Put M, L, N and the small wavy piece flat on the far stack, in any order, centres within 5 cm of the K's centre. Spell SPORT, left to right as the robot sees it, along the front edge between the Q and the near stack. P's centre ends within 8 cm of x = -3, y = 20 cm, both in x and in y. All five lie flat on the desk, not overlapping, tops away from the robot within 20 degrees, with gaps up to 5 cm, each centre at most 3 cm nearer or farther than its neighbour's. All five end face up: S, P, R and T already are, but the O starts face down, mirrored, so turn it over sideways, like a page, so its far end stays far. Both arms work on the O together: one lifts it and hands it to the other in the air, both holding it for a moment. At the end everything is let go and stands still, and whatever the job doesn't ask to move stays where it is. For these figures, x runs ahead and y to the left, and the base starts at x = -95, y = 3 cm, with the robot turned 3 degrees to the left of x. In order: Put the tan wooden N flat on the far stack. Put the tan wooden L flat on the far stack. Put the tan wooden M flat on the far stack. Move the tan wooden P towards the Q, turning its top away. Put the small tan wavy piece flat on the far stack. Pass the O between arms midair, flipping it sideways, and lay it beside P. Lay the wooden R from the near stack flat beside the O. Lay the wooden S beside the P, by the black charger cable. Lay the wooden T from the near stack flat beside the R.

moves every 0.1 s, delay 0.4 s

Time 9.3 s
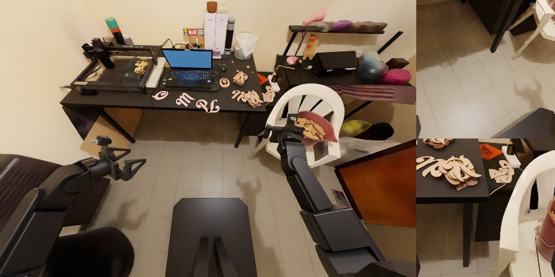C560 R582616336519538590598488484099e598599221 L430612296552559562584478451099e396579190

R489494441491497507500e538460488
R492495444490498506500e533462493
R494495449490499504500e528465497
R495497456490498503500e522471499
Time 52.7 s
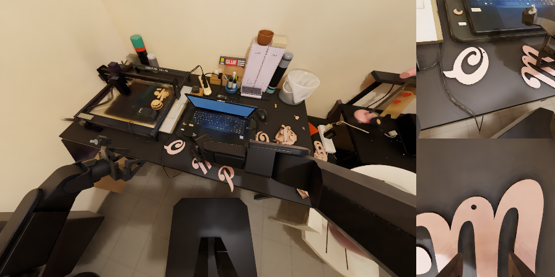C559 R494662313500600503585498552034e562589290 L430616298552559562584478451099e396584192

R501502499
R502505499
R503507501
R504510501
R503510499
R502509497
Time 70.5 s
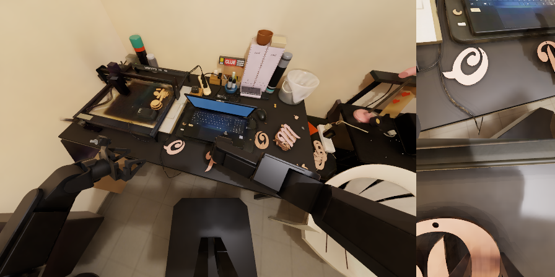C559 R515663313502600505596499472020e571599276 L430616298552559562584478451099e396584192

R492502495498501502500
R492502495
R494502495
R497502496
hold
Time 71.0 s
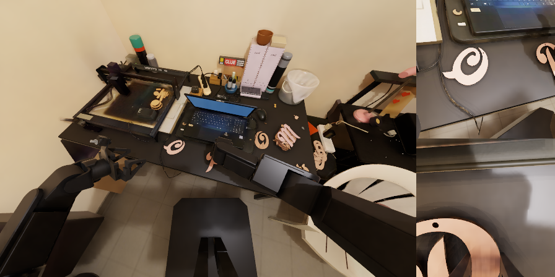C559 R515664313502600504596499471020e570600275 L430616298552559562584478451099e396584192

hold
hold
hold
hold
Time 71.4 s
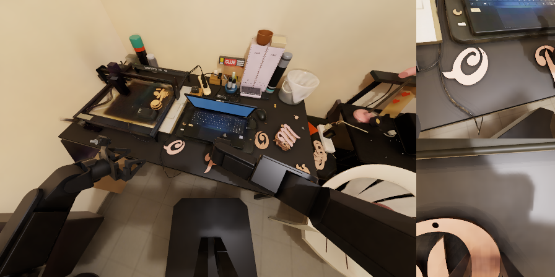C559 R514665312501600502596500471020e569600274 L430616298552559562584478451099e396584192

hold
hold
R500499500500500500514
R500499500500500500509
R500499500500500500505
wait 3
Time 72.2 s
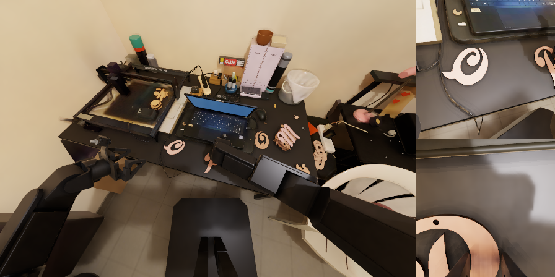C559 R513665312500600502596500471027e569600274 L430616298552559562584478451099e396584192

R500490500
R500481500
R512467502502500500500
R527458504503501499500
R558468506505506498500
R573481501505510498500
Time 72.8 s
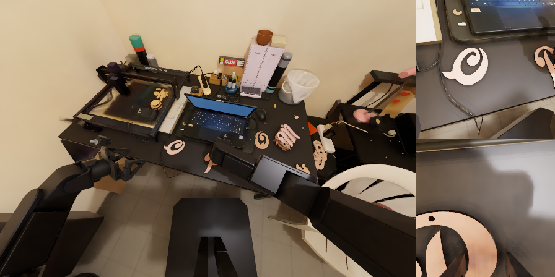C559 R513664310500600499595500469030e570600275 L430616298552559562584478451099e396584192

R580489492502513499500
R578491489501513499500
R576489493501513500500
R575488495501513500500
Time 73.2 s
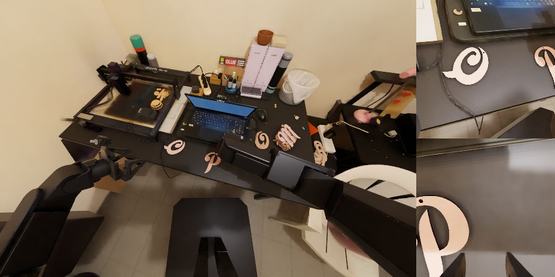C559 R524652310499600500593501463030e582595277 L430616298552559562584478451099e396584192

R569490517502514499500
R561493537501514499500
R544497561501515498500
R534499574502516497500
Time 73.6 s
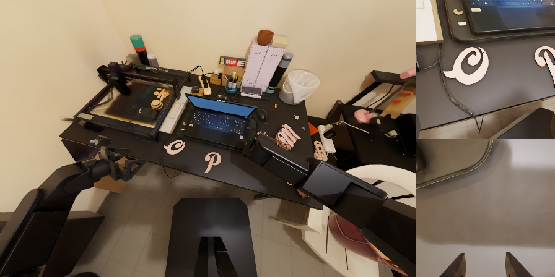C559 R553649306499600500584500446030e602592265 L430616298552559562584478451099e396584192

R518515561501511499500
R507534538499506500500
R508539511497505499500
R508531499497504499500
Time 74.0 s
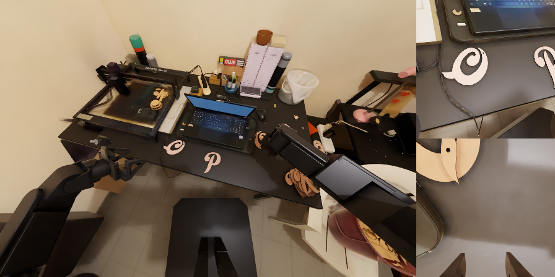C559 R573649321500600501573500432030e608588263 L430616298552559562584478451099e396584192

R506513499
R504505498
hold
hold
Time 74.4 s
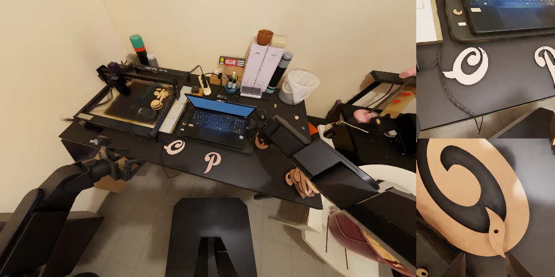C559 R575659336501600503569501427030e599590271 L430616298552559562584478451099e396584192

R502500500
R503501499
R505504498
R506507497
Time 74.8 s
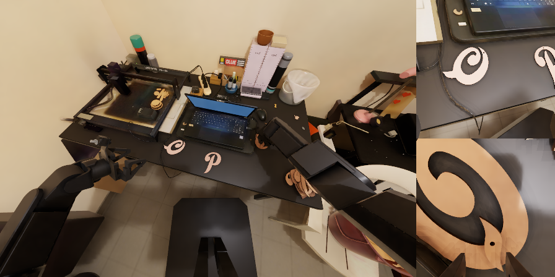C559 R576661335501600502568501427030e598591271 L430616298552559562584478451099e396584192

R505508497
R503507498
R500506499
R499505499
R500503498
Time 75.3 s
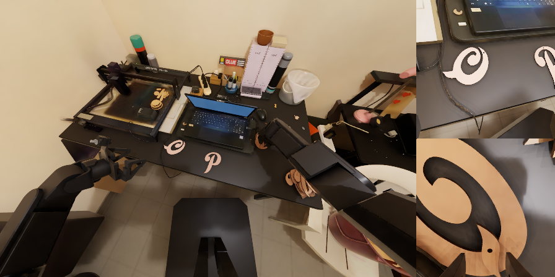C559 R578663335501600502568501427030e598592270 L430616298552559562584478451099e396584192

R500502498
R500501498
R500501498
R500501498
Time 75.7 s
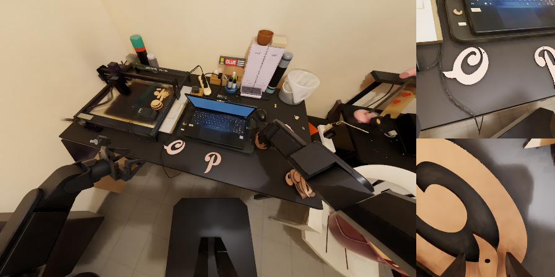C559 R578665335501600502568501427030e597592270 L430616298552559562584478451099e396584192

R500501498
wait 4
R500501499499500500480
R500501499499500500480
R500501499500500500490
hold
hold
hold
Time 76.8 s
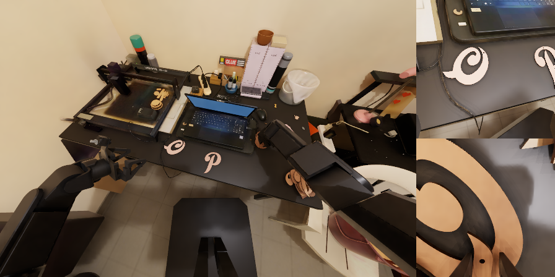C559 R578665335501600502567501426016e597592270 L430616298552559562584478451099e396584192

R499493499
R500486498
R501472501
R504458506503498498500
R510457511504498497500
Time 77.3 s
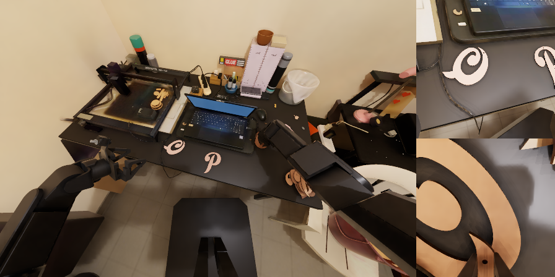C559 R578665335501600502567501426012e597592270 L430616298552559562584478451099e396584192

R510462514505498497500
R507473515505498498500
R506483512505497498500
R509488508503499497500
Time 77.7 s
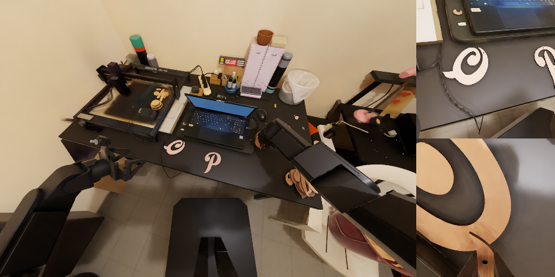C559 R576659331498600497566499425012e600591269 L430616298552559562584478451099e396584192

R509489507503499497500
R509489508503499497500
R509488508503499497500
R507490508503499498500
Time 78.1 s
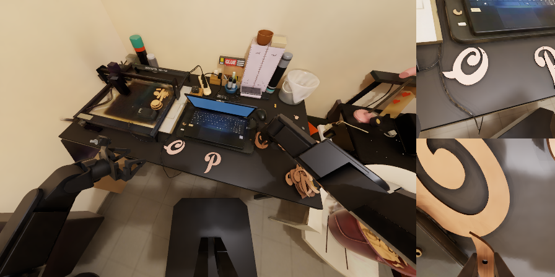C559 R576654332498600499567500425012e602588271 L430616298552559562584478451099e396584192

R503493506
R501497502
R501498501
R501498501
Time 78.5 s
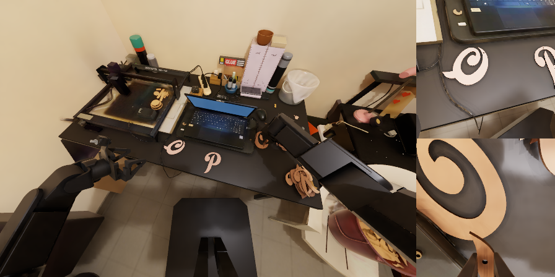C559 R577652333500600500567500426012e603587271 L430616298552559562584478451099e396584192

R501499501
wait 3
R508496502
R516494504501500502500
R532489508502500503500
R542487508502501504500
R558489512503502504500
